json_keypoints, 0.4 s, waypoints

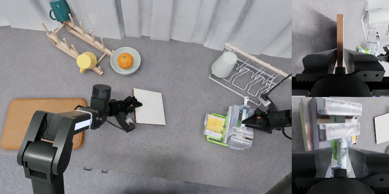R 313 -379 116, 8 63 -77, 24 74 63, 29. L 417 21 76, 26 -78 -57, 4 -58 82, 12. Camera 141 -2 886, 36 -1 -93, -4 -100 -1
{"right": {"points": [302.9, -455.3, 208.5, 306.9, -397.3, 100.7, 318.8, -361.2, 131.6]}, "left": {"points": [386.1, 115.4, 144.2, 417.9, 12.3, 89.4, 416.7, 30.7, 63.3]}}

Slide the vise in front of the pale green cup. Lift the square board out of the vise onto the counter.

{"right": {"points": [324.7, -404.4, 260.9, 346.4, -343.3, 157.9, 345.1, -311.5, 184.9]}, "left": {"points": [387.7, 117.1, 138.8, 420.7, 8.8, 92.0, 419.3, 37.0, 51.6]}}
